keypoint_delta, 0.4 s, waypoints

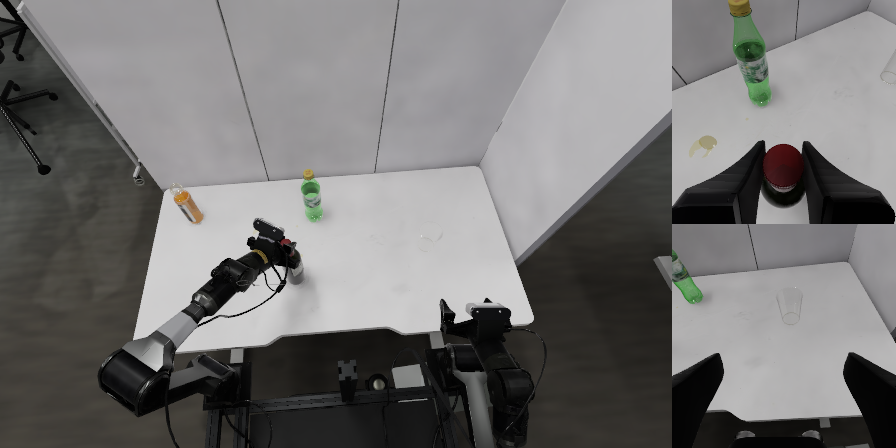R 282 819 256, -8 51 86, 100 9 4, 99. L -153 839 434, 37 64 67, 88 0 -48, 29. Camera 1068, -2 86 51, 100 3 0

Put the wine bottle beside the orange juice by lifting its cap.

R500500500 L500494502476499514527500486
